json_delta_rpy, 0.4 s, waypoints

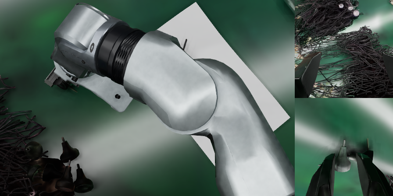R 316 2 22, 11 11 -99, -59 81 3, 25. L 221 288 191, 77 -29 -57, -34 -94 2, 82. Camera 150 -43 717, 13 -6 -99, -30 -95 2

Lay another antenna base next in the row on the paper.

{"right": {"position": {"x": 1.1, "y": -2.4, "z": -8.9}, "rotation": {"roll": -0.6, "pitch": -1.5, "yaw": 0.1}, "grip": 0.02}, "left": {"position": {"x": 0.0, "y": 0.3, "z": 0.2}, "rotation": {"roll": 0.1, "pitch": 0.0, "yaw": 0.0}}}
